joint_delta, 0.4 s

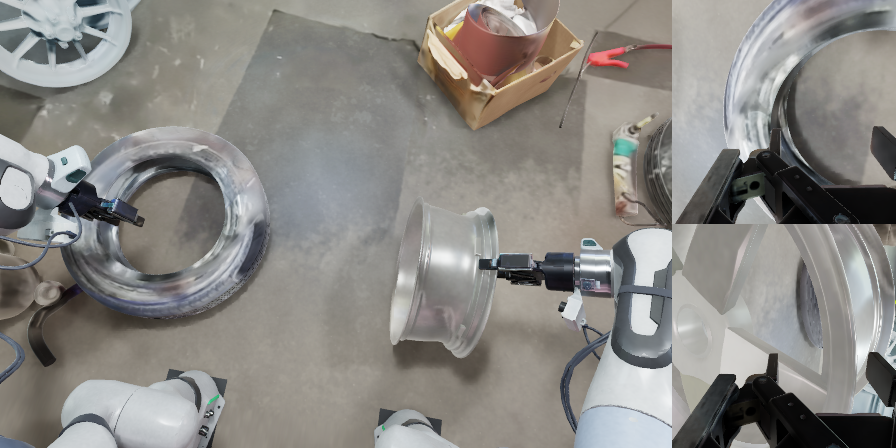R joints -15 -8 -21 -126 42 83 -42, 405 -360 347, 2 84 -55, 0 55 84, 69. L joints -2 -23 28 -129 -8 101 25, 382 436 334, -1 -34 -94, -1 94 -34, 71. Camera 188 -71 1161, 31 5 -95, 17 -99 0

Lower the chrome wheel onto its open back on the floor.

R503490499486503508496431 L500500500500500500500499
